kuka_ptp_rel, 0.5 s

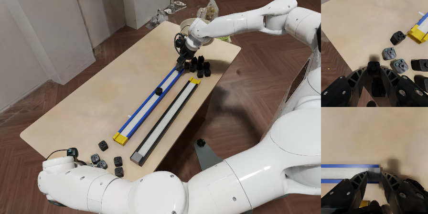R joints -17 -44 -4 -68 110 44 -26, 571 -284 39, 37 3 -93, 7 -100 0, 33. L joints 30 -39 -15 -38 -35 19 -54, 531 434 28, 33 -28 -90, -65 -76 0, 31. Camera 117 498 799, 37 -50 -78, -80 -60 0

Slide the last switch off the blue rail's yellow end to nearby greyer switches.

R: GRIP(18.7)
L: PTP_REL {A1 -1.12, A2 2.72, A3 -0.27, A4 -4.61, A5 0.00, A6 2.71, A7 -0.27}
L: GRIP(42.5)
